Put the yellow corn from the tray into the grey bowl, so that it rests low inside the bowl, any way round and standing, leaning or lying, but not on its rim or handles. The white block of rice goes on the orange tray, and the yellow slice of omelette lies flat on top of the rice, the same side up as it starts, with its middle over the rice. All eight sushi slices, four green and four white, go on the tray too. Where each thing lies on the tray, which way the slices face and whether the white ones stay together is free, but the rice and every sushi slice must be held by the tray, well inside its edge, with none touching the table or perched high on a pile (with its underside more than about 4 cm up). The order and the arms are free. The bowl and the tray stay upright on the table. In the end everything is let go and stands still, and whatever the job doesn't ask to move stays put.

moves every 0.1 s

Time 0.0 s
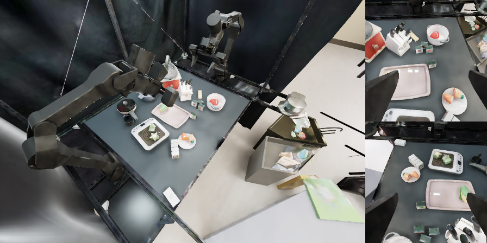C552 R524597410456562435417500556085 L490596369553565554573499431086

L500502503499500501500
L501508510498499504500
L502515519496499507500
L501523528494498510500
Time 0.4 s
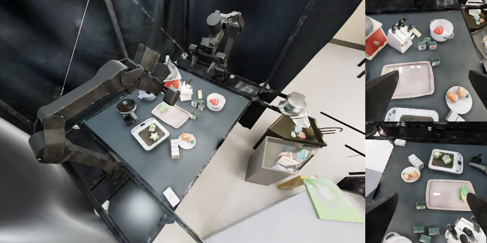C552 R524597410456563435417500556085 L490601374547571552574501432086

L499531536491498512500
L497540541489498514500
L494546543488498515500
L489551543486498515500
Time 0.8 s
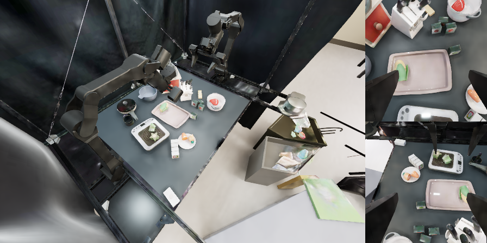C552 R524597410456563435417500556085 L488618390530586541575505434086

L485554542485498514500
L481556538485498512500
L480555532486499510500
L479550527487499509500
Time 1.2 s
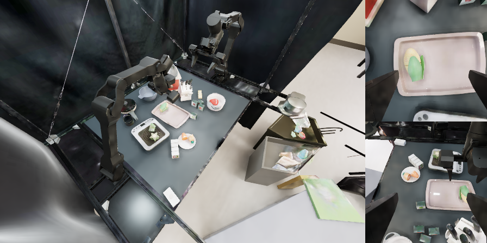C552 R524597410456563436417500556085 L480640404514597522575504434086

L481542520489499507500
L485532513491499505500
L491519508494499502500
L497507503
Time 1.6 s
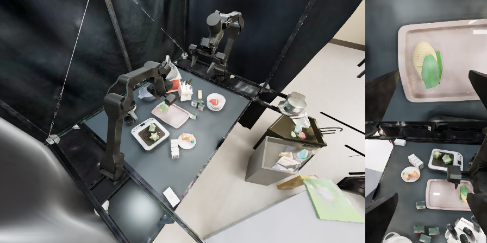C552 R523597410456563436417500556085 L474652408508599511576501435086

hold
hold
hold
L501498501
L500498501
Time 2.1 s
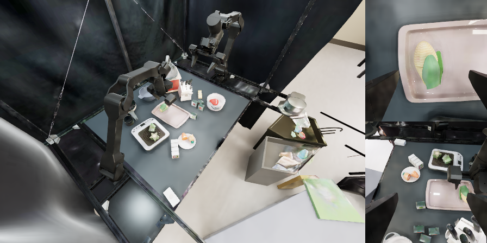C552 R523597410456563436417500556085 L474652408508599510576500435086

hold
hold
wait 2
L499503501500493500493
L498506503500486500493
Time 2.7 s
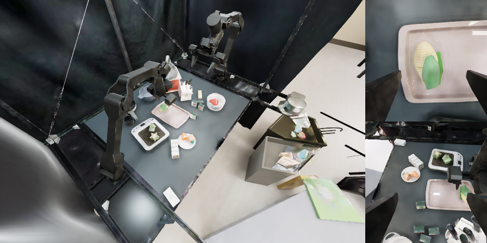C552 R523597410456563436417500556085 L474653408508599511579500439079

L497508504500482500500
L497508504500483500500
L499510502500489500500
L500512501500495500500
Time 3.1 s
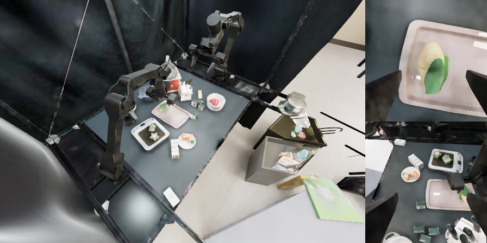C552 R523597410456563436417500556085 L473655410506599513590501456079

L500514500500497500500
L500513501
L499513501500497500500
L501513500500497500500
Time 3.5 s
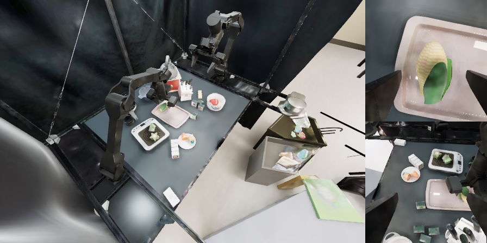C552 R523597410456563436417500556085 L474660410505599513590501457079

L500510500500498500460
L500506501500499500460
L500502501500500500468
L500500501500500500488
